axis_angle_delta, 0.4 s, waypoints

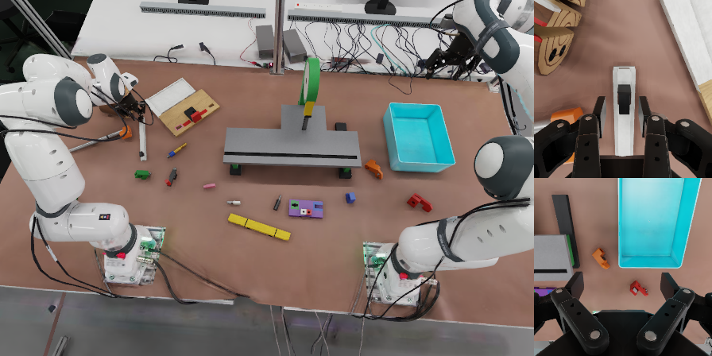R 549 -569 427, -8 -1 -100, 3 -100 0, 88. L 589 648 49, 0 0 -100, 28 -96 0, 34. Camera -163 -22 1113, 41 2 -91, 7 -100 1

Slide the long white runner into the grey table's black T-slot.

left position: 0.1 0.0 -2.1; rotation: -0.16 -0.96 -0.23 0.1; gripper: 3.4
